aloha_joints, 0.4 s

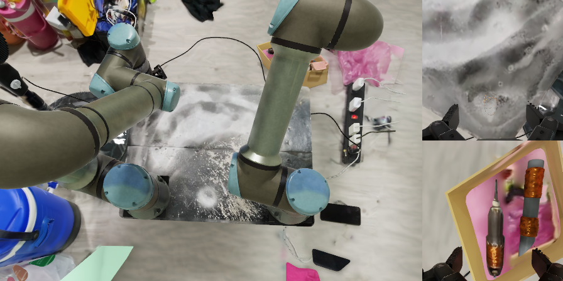R joints 75 -38 88 -140 -90 -107, 701 -281 -127, 1 0 -100, -100 -5 -1, 88. L joints 72 -93 142 -139 -90 -52, 359 249 38, 0 0 -100, -57 82 0, 87. Camera -114 -3 981, 30 3 -95, 3 -100 -2
[1.249, -1.630, 2.472, -2.421, -1.575, -0.915, 1.00, 1.302, -0.669, 1.530, -2.447, -1.569, -1.873, 1.00]

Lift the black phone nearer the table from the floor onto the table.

[1.250, -1.691, 2.420, -2.365, -1.562, -0.846, 1.00, 1.302, -0.669, 1.530, -2.447, -1.569, -1.873, 1.00]
